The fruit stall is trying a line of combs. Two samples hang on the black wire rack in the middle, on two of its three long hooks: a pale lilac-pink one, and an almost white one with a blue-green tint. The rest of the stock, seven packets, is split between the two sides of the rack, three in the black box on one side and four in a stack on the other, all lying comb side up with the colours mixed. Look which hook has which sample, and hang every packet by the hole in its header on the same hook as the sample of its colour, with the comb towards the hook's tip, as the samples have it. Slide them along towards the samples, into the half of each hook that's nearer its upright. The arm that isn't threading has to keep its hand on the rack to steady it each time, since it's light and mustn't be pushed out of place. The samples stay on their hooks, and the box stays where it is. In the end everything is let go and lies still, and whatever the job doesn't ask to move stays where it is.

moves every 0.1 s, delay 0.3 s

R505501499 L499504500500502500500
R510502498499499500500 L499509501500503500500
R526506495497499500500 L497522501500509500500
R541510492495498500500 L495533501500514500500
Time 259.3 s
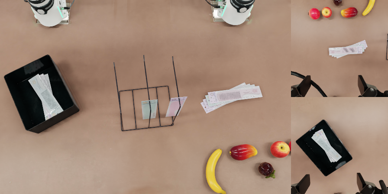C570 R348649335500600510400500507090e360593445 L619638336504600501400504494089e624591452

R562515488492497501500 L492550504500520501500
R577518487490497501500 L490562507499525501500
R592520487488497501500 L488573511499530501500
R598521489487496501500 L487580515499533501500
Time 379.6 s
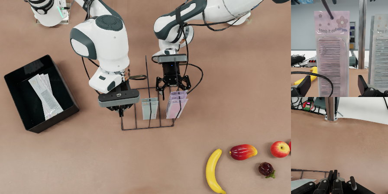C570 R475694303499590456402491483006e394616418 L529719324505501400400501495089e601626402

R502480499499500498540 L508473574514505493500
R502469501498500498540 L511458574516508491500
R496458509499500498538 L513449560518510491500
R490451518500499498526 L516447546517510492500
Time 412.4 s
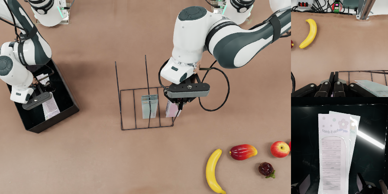C570 R372757343498600500414499449090e366605421 L530693308501590457400499495005e631622400

R498502503 L501505501
R499502503 L501505501
R500502503 L501505501
R501502503 L501505501
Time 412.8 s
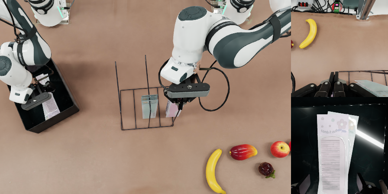C570 R372757343499600500413500450090e366605421 L530693308501590457400499495005e631622400

R501501503 L501505501
R501500502 L501505501
L501505501
L501505501
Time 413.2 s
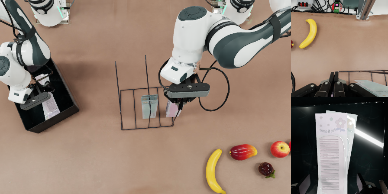C570 R371758343500600501413501451090e365605421 L530693308501590457400499495005e631622400

L501505501
R500501500 L501505501
R500502501 L501505501
R500504501 L501505501
R500505501 L501505501
R500506501500501500500 L501505501
R501507500 L501505501
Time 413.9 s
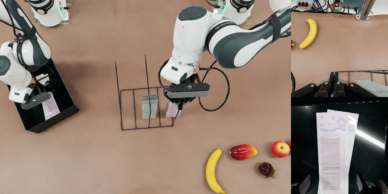C570 R371758344500600500413501451090e365605421 L530693308501590457400499495005e631622400

R501506500 L501505501
R501504500 L501505501
R501503500 L501505501
L501505501
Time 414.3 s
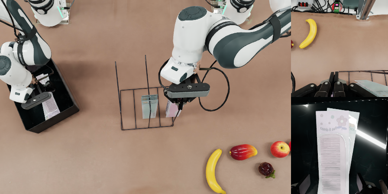C570 R371759344500600500413501451090e365605420 L530693308501590457400499495005e631622400

L501505501
L501505501
L501505501
L501505501
L501505501
L501505501
L501505501
L501505501
L501505501
R500499499500501501463 L501505501
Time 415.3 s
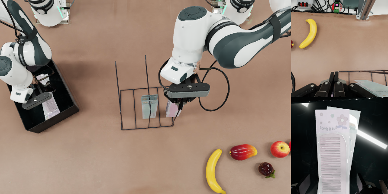C570 R371760344500600500413501451090e366606420 L530693308501590457400499495005e631622400

R500499499500501501463 L501505501
R500499499500501501463 L501505501
R499499499500500501478 L501505501
R498499499500500501492 L501505501
R497500499500500501492 L501505501
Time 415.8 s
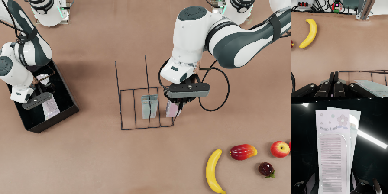C570 R372760344500600500412501452068e366606420 L530693308501590457400499495005e631622400

R497500499500500500492 L501505501
R498500499 L501505501
R498500499 L501505501
L501505501
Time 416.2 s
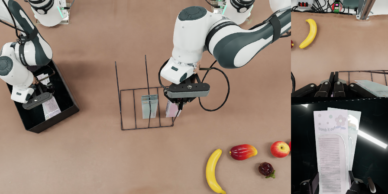C570 R372760344500600500412500452061e366606420 L530693308501590457400499495005e631622400

L501505501
L501505501
L501505501
L501505501
L501505501
L501505501
L501505501
L501505501
L501505501
L501505501
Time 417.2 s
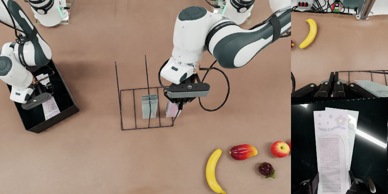C570 R371760344500600500412500453061e366606420 L530693308501590457400499495005e631622400

L501505501
L501505501
L501505501
L501505501
L501505501
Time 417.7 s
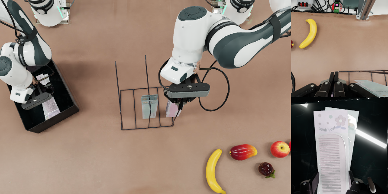C570 R371760344500600500412500452061e366606419 L530693308501590457400499495005e631622400

R500494500 L501505501
R501489500 L501505501
R502474501500500501490 L501505501
R503460503500501501490 L501505501
R508438509498503502490 L501505501
R514420514496505504490 L501505501
